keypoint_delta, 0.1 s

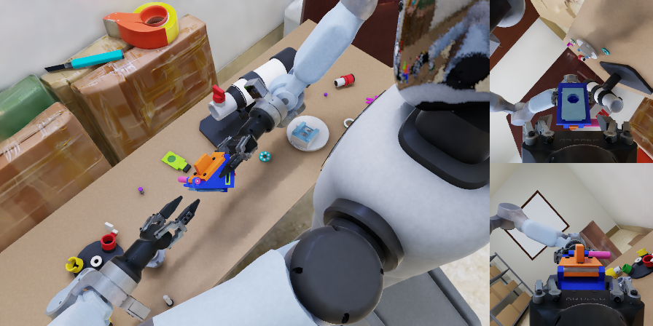R -68 757 425, -58 -2 -81, -61 67 43, 60. L -120 753 356, 58 3 81, -61 67 42, 72. Camera 1415, 0 86 51, 100 0 0

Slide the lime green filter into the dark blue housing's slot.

R500500500475527518525473483 L507502507504498498498503502
